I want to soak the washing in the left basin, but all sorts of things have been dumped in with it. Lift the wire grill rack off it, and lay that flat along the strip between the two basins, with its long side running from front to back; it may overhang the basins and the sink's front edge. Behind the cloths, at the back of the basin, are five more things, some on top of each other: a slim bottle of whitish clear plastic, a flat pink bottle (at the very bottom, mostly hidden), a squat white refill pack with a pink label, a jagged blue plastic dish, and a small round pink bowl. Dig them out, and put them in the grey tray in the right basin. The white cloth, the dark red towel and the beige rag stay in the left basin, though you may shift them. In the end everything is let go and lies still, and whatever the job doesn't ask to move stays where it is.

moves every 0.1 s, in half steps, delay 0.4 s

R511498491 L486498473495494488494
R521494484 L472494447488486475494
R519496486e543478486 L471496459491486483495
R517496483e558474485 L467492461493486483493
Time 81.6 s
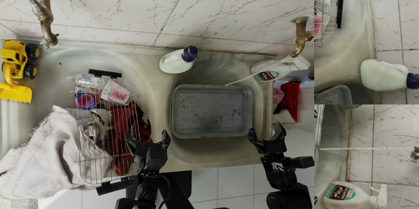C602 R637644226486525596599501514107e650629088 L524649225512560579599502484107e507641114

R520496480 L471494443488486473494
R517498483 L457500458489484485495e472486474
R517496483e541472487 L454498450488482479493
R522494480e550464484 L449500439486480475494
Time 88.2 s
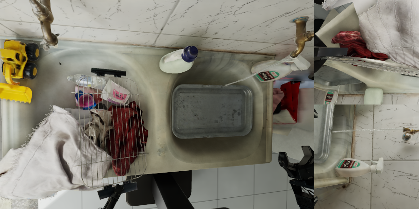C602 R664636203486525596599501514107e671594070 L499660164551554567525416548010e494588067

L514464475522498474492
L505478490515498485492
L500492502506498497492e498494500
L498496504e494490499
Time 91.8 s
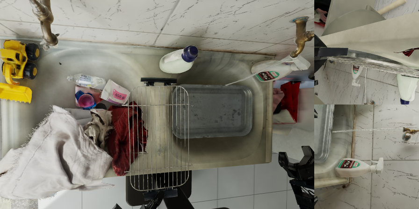C602 R664636203486525596599501514107e671594070 L543672149564517575499403522009e502591065

L510514501
L508512501e485510509
L508512501e481508510
L510512497
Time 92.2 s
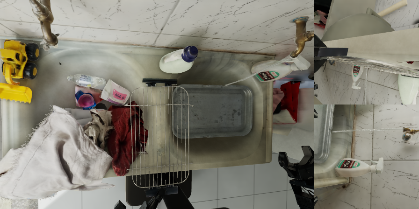C602 R664636203486525596599501514107e671594070 L545678149564517575499403522009e500595067

L510514497
L506512497
L504508496
L504506496e490500505
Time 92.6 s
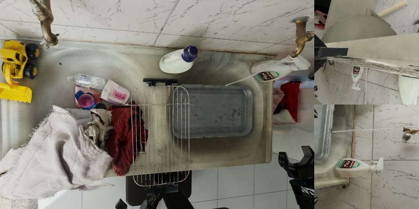C602 R664636203486525596599501514107e671594070 L546679150563516576499402522009e498597068

L504506496e490500503
L502504496
L502504496
hold
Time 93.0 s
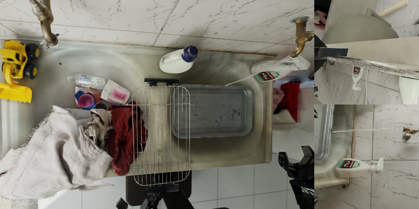C602 R664636203486525596599501514107e671594070 L546680150564516576498402522009e498598069

L500504498500502500528
L500504498500502500528
L500502500500502502522
L500502500500500502506
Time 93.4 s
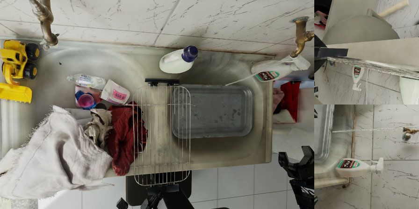C602 R664636203486525596599501514107e671594070 L547681149564516575499402522009e497598069

hold
hold
hold
hold
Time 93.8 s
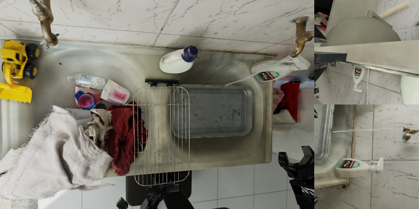C602 R664636203486525596599501514107e671594070 L547681149564517575499403522035e497598069

L490492473
L479484446
L474484430
L469462445498502500507
L463436463496502500507
L460420497496500504513
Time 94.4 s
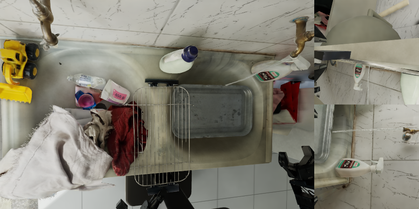C602 R664636203486525596599501514107e671594070 L546680146564516575499402521035e496595069

L462416519495500506509
L466440543493500507514
L467468555489500511509
L473480554491500509506
